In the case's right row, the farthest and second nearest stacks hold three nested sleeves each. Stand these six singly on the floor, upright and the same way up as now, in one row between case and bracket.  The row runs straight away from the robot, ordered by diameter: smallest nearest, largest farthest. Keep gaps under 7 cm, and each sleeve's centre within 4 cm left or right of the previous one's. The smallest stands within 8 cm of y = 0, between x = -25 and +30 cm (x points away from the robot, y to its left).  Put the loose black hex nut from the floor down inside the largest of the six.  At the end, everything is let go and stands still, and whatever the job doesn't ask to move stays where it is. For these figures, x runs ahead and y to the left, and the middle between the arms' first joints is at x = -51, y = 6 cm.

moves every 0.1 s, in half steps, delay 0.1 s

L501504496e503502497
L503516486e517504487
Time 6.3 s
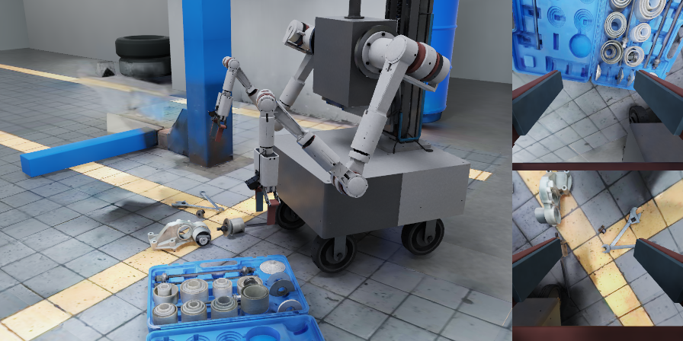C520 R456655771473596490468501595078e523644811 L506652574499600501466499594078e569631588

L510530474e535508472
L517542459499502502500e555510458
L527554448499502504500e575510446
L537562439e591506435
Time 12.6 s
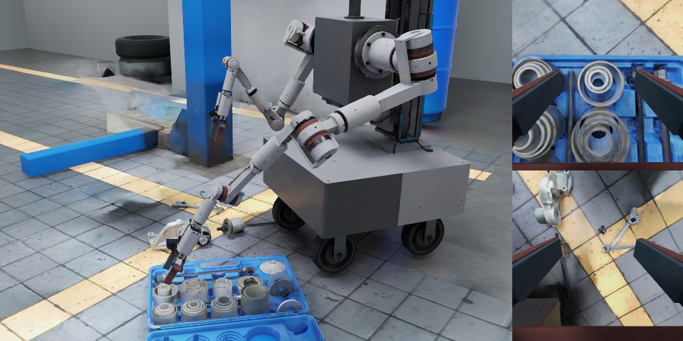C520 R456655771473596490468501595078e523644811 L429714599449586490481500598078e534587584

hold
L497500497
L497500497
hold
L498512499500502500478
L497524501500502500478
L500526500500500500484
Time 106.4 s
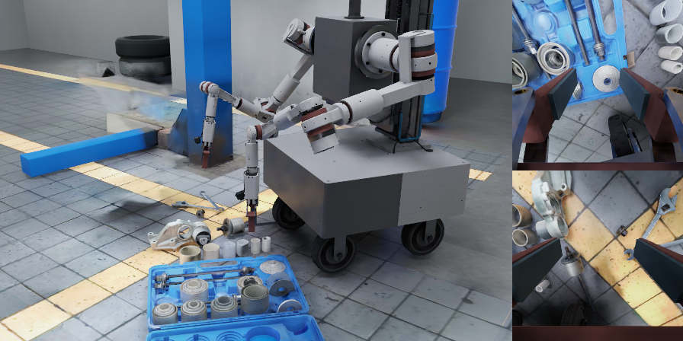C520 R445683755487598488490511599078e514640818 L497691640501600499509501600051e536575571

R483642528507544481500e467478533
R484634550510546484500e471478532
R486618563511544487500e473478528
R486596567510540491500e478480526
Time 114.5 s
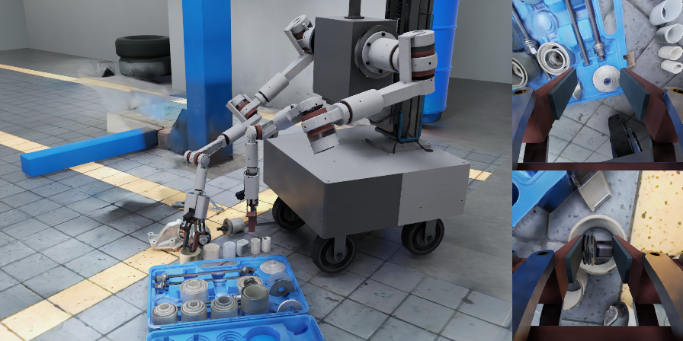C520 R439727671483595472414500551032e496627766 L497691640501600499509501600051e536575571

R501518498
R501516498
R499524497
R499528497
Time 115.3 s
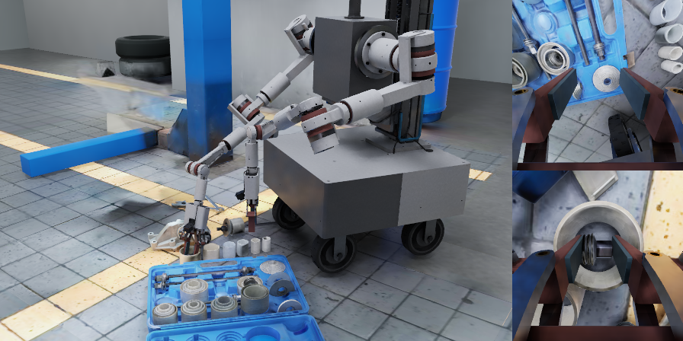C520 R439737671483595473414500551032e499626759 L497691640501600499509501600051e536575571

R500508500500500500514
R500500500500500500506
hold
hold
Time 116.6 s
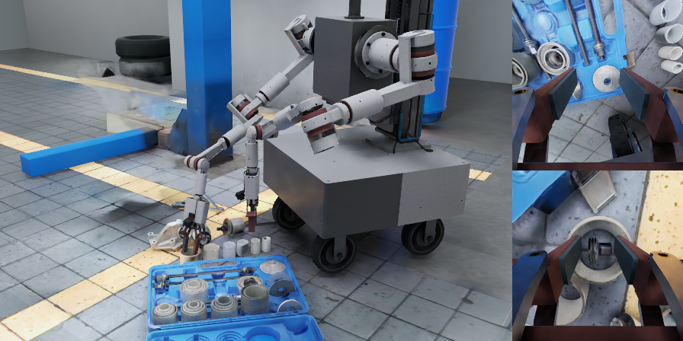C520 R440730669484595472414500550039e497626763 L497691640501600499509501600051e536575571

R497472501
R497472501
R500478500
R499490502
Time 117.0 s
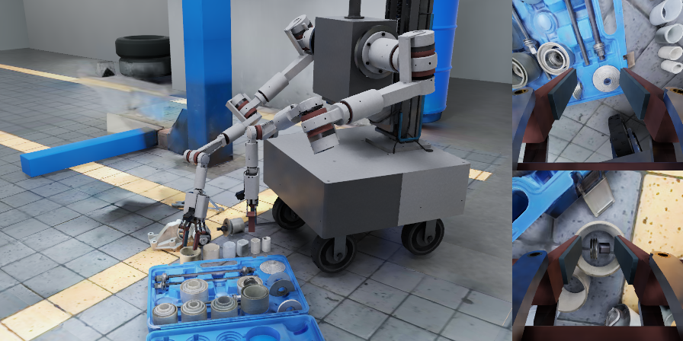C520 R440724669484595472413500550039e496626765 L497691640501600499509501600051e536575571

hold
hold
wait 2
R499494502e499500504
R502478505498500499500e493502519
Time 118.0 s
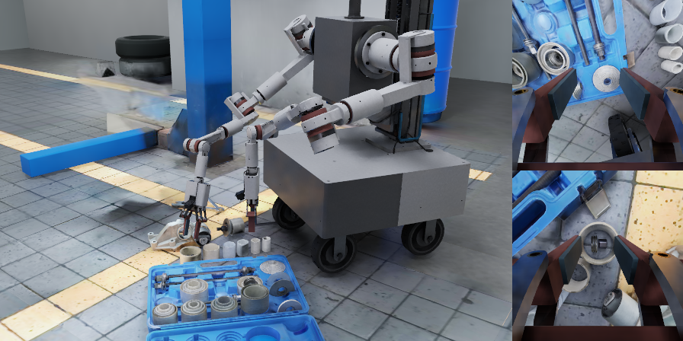C520 R441713673484594471414501550039e492627774 L497691640501600499509501600051e536575571

R523430549e484502567
R525440547e486500561
R523454542502500501500e492500546
R513474528e494500528
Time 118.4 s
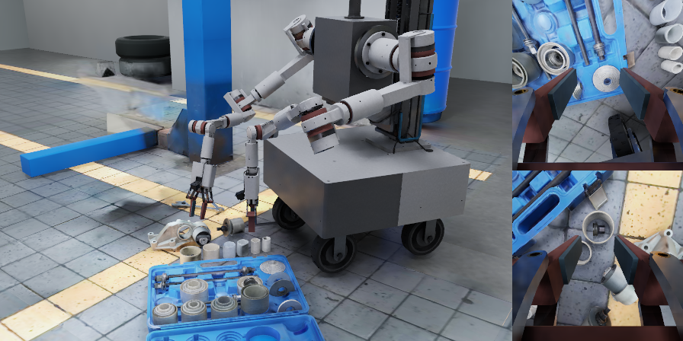C520 R447698683484594471414501550039e489628787 L497691640501600499509501600051e536575571

R505490510e498500510
hold
hold
hold
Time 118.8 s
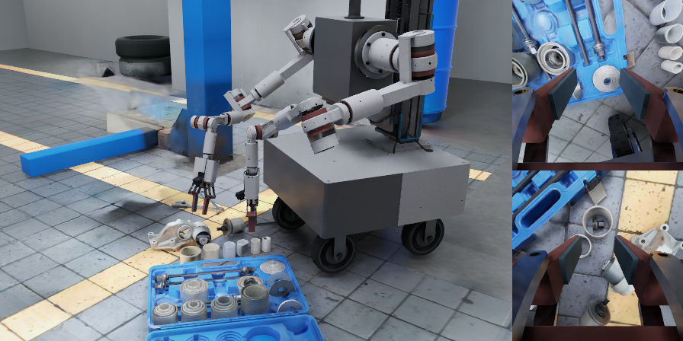C520 R448697685484594471414501550039e489628790 L497691640501600499509501600051e536575571

hold
hold
hold
hold
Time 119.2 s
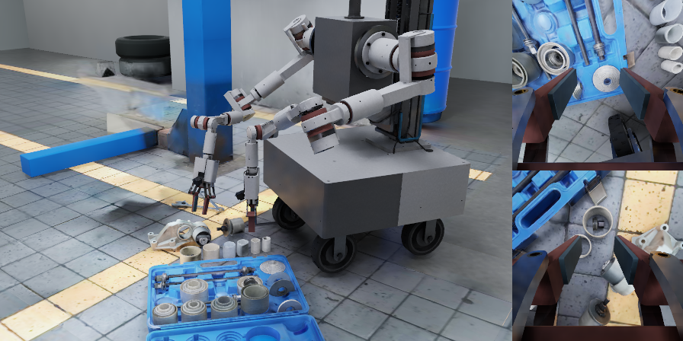C520 R448697685484594471414501550039e489628790 L497691640501600499509501600051e536575571

hold
hold
hold
hold
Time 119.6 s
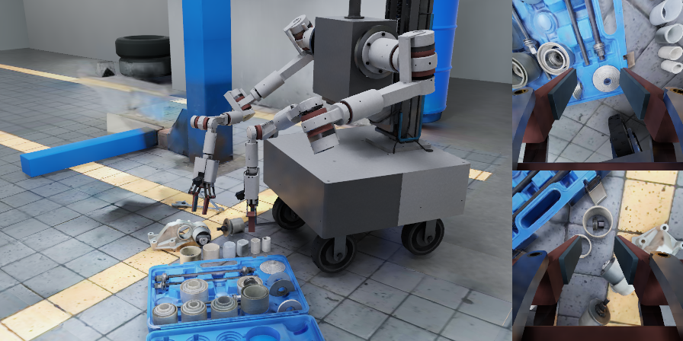C520 R448697685484594471414501550039e489628790 L497691640501600499509501600051e536575571

hold
hold
hold
hold
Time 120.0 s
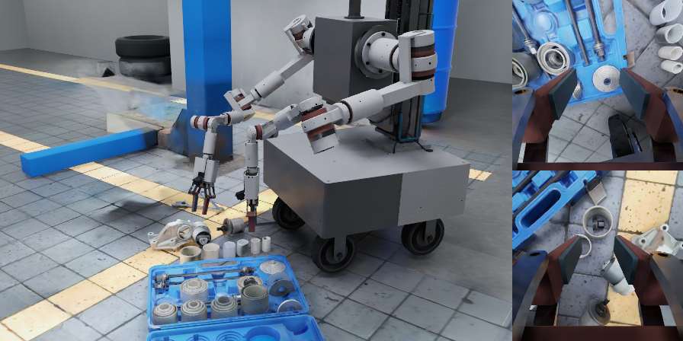C520 R448697685484594471414501550039e489628790 L497691640501600499509501600051e536575571

done
